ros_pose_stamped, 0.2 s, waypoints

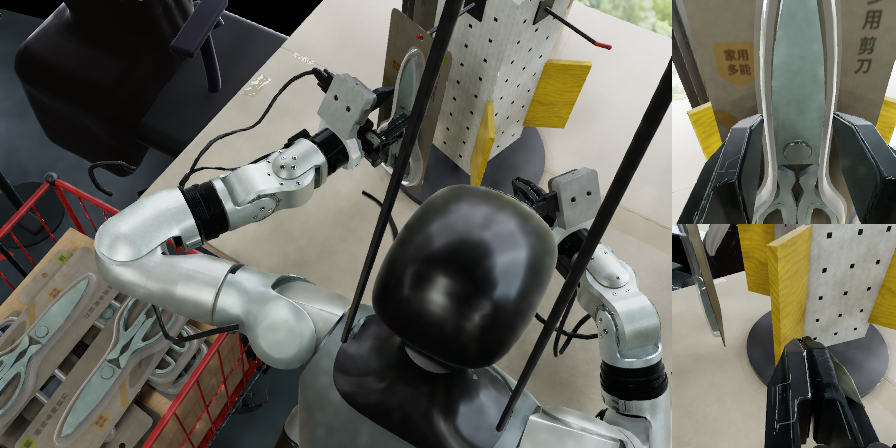R 313 18 171, 55 81 -18, 83 -56 -2, 0. L 300 184 239, 95 -32 -2, -32 -95 -2, 37. Camera -213 -34 870, 44 27 -86, 52 -86 0
right_pose: {position: {x: 0.3130, y: 0.0179, z: 0.1706}, orientation: {x: -0.680, y: -0.354, z: -0.565, w: 0.305}}
right_gripper: {position: 0.0000}
left_pose: {position: {x: 0.2997, y: 0.1838, z: 0.2389}, orientation: {x: 0.704, y: -0.124, z: 0.691, w: 0.105}}
left_gripper: {position: 0.0372}

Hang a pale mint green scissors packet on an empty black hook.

right_pose: {position: {x: 0.3131, y: 0.0181, z: 0.1708}, orientation: {x: -0.680, y: -0.354, z: -0.565, w: 0.305}}
left_pose: {position: {x: 0.3063, y: 0.1832, z: 0.2366}, orientation: {x: 0.705, y: -0.119, z: 0.691, w: 0.104}}
left_gripper: {position: 0.0000}
